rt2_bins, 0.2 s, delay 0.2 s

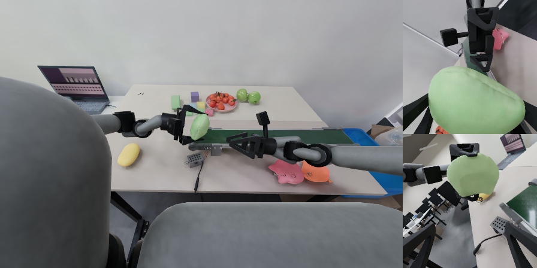R 374 -42 158, 13 99 3, 76 -8 -64, 89. L 416 53 187, 2 -98 -20, -59 15 -80, 81. Base. Camera 64 59 515, 70 0 -72, 0 -100 0

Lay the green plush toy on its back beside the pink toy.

0 128 129 129 129 128 128 1 125 122 129 121 131 130 44 128 128 128
